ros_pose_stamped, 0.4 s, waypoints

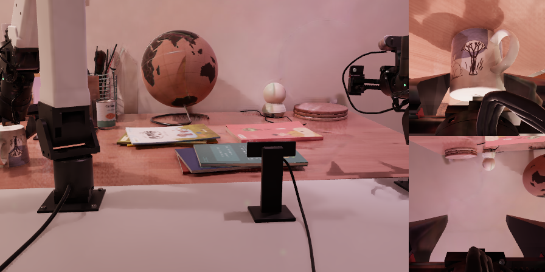R 245 -298 181, 100 1 -9, -1 100 5, 88. L 297 501 57, 51 35 -79, -56 83 0, 74. Camera -699 153 296, 97 -8 -24, -9 -100 0
right_pose: {position: {x: 0.2447, y: -0.2981, z: 0.1809}, orientation: {x: 0.015, y: 0.736, z: 0.023, w: 0.676}}
right_gripper: {position: 0.0878}
left_pose: {position: {x: 0.2970, y: 0.5011, z: 0.0570}, orientation: {x: -0.278, y: 0.904, z: 0.097, w: 0.311}}
left_gripper: {position: 0.0741}

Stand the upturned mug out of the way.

left_pose: {position: {x: 0.2970, y: 0.5010, z: 0.0570}, orientation: {x: -0.278, y: 0.903, z: 0.097, w: 0.313}}
left_gripper: {position: 0.0688}
